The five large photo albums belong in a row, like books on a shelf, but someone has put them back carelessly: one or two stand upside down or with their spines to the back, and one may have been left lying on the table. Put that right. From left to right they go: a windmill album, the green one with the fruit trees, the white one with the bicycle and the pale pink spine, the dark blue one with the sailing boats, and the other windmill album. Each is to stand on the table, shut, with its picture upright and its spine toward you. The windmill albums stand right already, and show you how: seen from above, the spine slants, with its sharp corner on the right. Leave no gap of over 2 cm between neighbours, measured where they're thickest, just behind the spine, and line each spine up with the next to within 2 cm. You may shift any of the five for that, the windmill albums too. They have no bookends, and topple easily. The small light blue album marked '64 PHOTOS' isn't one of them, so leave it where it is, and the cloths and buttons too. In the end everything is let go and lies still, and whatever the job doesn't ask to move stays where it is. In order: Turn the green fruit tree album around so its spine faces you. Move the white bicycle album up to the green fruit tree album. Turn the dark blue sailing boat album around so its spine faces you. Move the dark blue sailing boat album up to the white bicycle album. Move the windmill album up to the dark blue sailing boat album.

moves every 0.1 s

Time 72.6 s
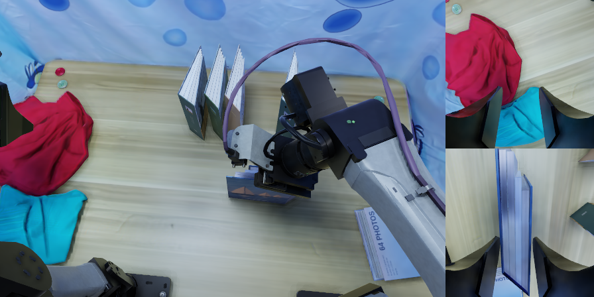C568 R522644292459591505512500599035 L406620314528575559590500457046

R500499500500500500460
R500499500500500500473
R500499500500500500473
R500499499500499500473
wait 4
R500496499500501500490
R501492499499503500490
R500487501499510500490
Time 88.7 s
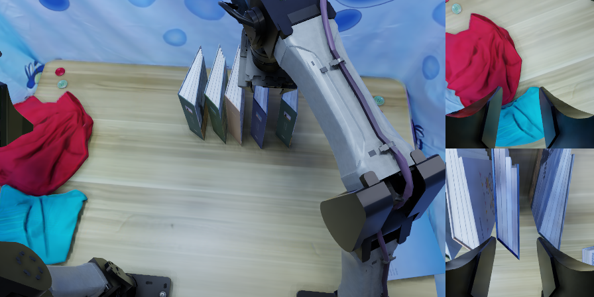C568 R517633336510592539599495487050 L406620314528576559590500457046

R492502508502500504500
R492502507502500504500
R493501506502500504500
R493499506502500504500
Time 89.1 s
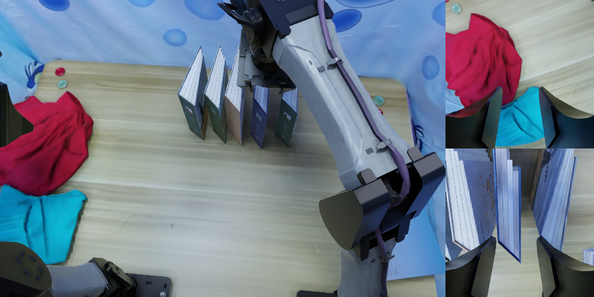C568 R516634337510592539599495487050 L406620314528576559590500457046

R493499505502499504500
R493499505502499504500
R494499504502500503500
R496500503
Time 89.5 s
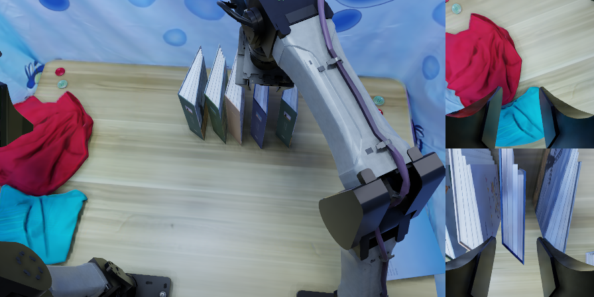C568 R515634338508591540599497488050 L406620314528576559590500457046

R498500501
hold
hold
hold
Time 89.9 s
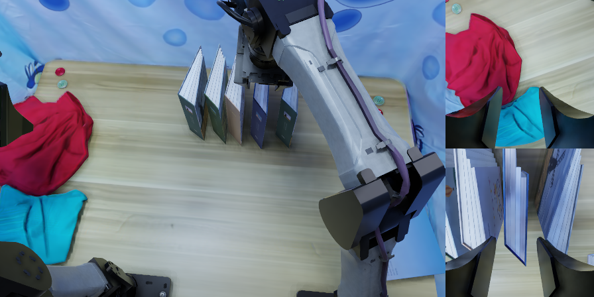C568 R515633338507591541599499488050 L406620314528576559590500457046

R500501498
R500501498
R501501498
R501501498
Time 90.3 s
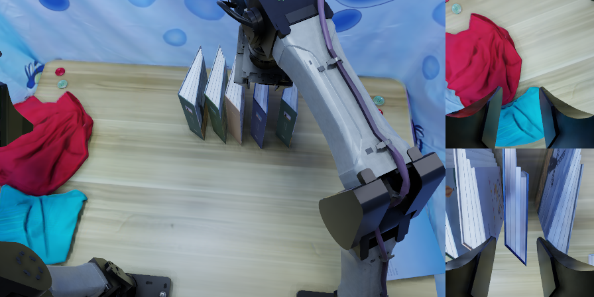C568 R515634338507591541599499487050 L406620314528576559590500457046

R501501498
hold
hold
R500498500
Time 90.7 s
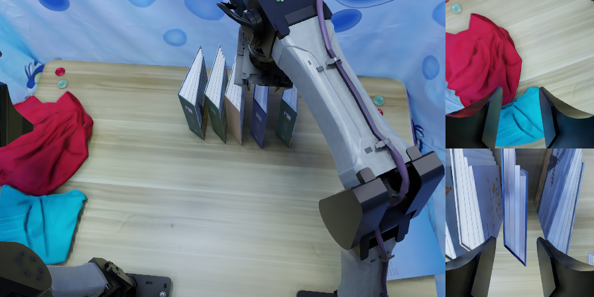C568 R515634338507591540599498487050 L406621314528576559590500457046

R500498500
R500498500
R500498500
R500498500
R501498500
R501500501
R501501502
R500505503
R500509504
R501512504
R501512505
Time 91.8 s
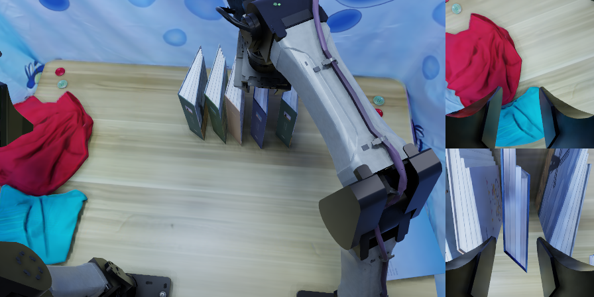C568 R515638338507592539599498487050 L406621314528576559590500457046

R501511505
R501510506
R501508505
R501507505503499501500
